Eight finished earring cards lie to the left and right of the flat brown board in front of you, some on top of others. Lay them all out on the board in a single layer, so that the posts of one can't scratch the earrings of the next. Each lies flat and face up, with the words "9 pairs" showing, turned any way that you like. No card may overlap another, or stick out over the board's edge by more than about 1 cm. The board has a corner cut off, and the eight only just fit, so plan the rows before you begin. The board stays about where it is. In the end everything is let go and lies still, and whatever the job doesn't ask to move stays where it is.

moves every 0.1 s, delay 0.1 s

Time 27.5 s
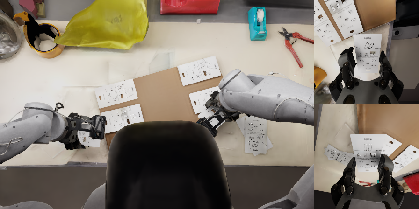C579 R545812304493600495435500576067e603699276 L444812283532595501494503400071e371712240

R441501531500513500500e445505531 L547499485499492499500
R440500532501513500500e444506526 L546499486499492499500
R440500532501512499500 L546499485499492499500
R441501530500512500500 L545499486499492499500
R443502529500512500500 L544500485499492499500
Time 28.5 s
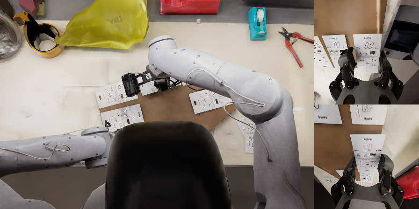C579 R498819330491600498470499595067e558713291 L480819274532594510521503402071e386732256

R500512498 L499511498
R500505499500500500514 L500504500499500500514
R500503500500500499514 L500502499499500500509
R500501500500500499509 L500501500500500500505e500504496
Le499503496
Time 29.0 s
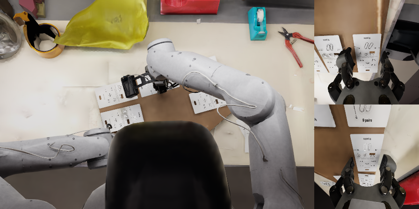C579 R498823329492600498471499596078e555717290 L481823274532594509521502402080e388735256

hold
hold
hold
R501489499 L499480500
R500478499 L499461500
R502473501500499501500 L501455503
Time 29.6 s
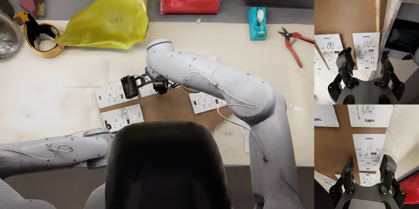C579 R498821328493600497470500595079e556715290 L480819273531595508521502402080e386734255

R505476500501498501500 L498460505
R520483492501492500500 L489472509
R532488485500487500500 L482481513501501499500
R550494476499481500500 L472491518500502500500
R560498471500477500500 L466495522500502500500
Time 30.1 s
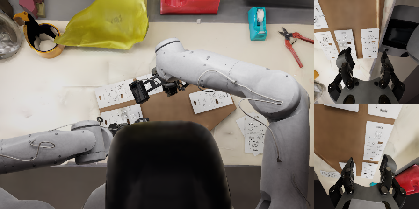C579 R507812324492600497455499589079e568706291 L475805276532595508519501402080e380725253

R566499467499476500505 L461499526501501500500e483483479
R567499466499476500505 L460499525501501500500e485485479
R567499466499477500505 L460500524501501500500
R566499465499477501500 L461500524500502500500
R566498465499476501500 L460499525
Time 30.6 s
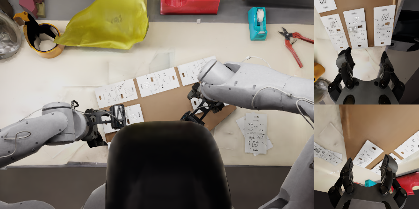C579 R539813308495600494419500559084e595699282 L456804287533594506514501401080e373717244

R567498465499476500500e533470470 L460499527501501501500
R564499466499477500500e525467472 L461499525501502501504
R565499467500477499500 L462499525
R554508472500482499505 L468498521501501500500
R543516477499486499505 L474498518
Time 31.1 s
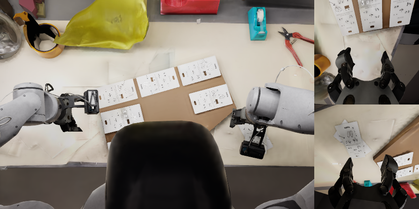C579 R571814292498600492402499518086e611688268 L437804298532594504510501400083e371712240

R526515485499491500500 L484499512
R514512493499496500500 L491499507
R505506498 L498499502
R503502498 L499498502
L500498501
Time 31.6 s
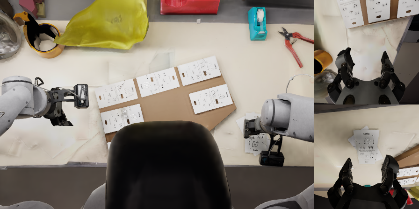C579 R581819286499600491400500506090e613688265 L431804302532595505509502400083e371711240

L500498501
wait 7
R500506500500500500496
R501512499
R501518499
R500521499
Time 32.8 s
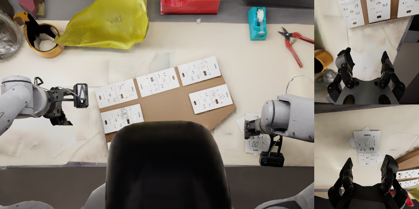C579 R581822286499600491400500506087e613690266 L431804302532594505510502400083e371711240

R500518499
R499515499
R499510501
R499506500
R499502501501501500494
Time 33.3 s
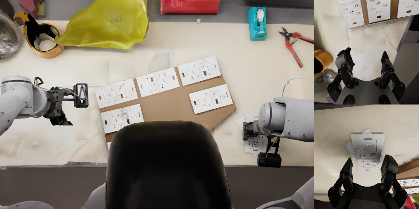C579 R582829286499600491400500506086e612696269 L431804302532594505510502400083e371711240

R499501501501501500494
R499501500500500500488
R498500499500500500488
R499500500500500500488
R500501499500500499488
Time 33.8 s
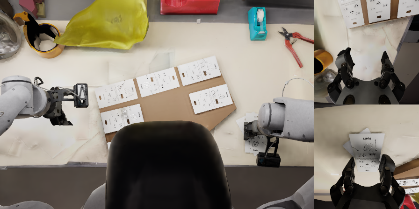C579 R581829286499600492400499507072e612696269 L431804302532594505510502400083e371711240

R500498499500500500488
R500495499500500500488
R499487499500500500488
R499481500500500500494
R499478501500500500494
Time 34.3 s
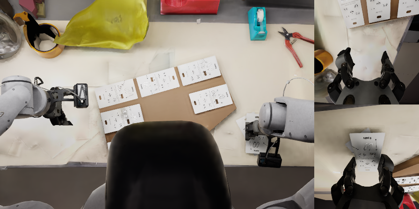C579 R581826286499600492400500507067e612694268 L431804302532594505510502400083e371711240

R500477501500500500494
R500485501500500500504
R500495501
hold
hold
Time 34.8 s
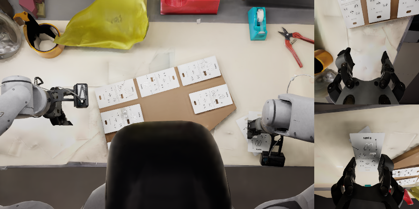C579 R581819286499600491400500507067e614688264 L431804302532594505510502400083e371711240

hold
R495490499500503500500
R490480499500505500500
R469481500501514501500
R451486500501522501500
R435494497500527502500
R430499496500531501500
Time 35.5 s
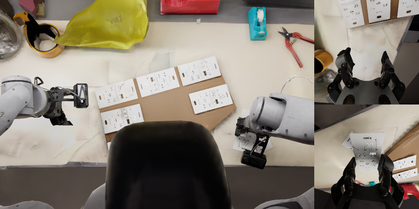C579 R568812286498600492406501533067e614690264 L431804302532594505510502400083e371711240

R427501493499531502500e473524533
R424501492499533501500e460517541
R421501494500535499500e451520544
R417501492499537499500e446527541
R424509491498533499500e446534534
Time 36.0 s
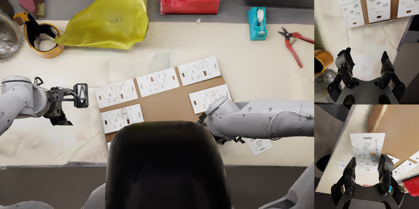C579 R535812285493600496440499580067e603702277 L431804302532594505510502400083e371711240

R434516491499525500500
R460524495500515500500
R477528495499506501500
R492521498
R498511499
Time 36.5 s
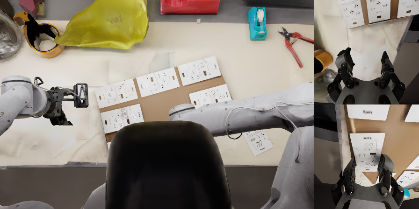C579 R512821283492600498470500595067e584716286 L431804302532594505510502400083e371711240

R499505500500500500514
R499503500500500500514e501506498
R499501500500500500510
hold
hold
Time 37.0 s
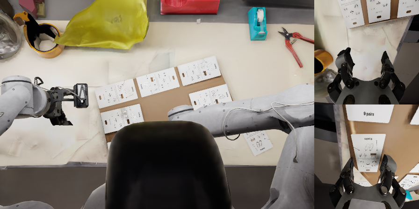C579 R512824282491600497470500595079e584718286 L431804302532594505510502400083e371711240

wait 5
R500489500
R500477500
R504474501501503500500
R509476502501505500500
R528483502500516501500
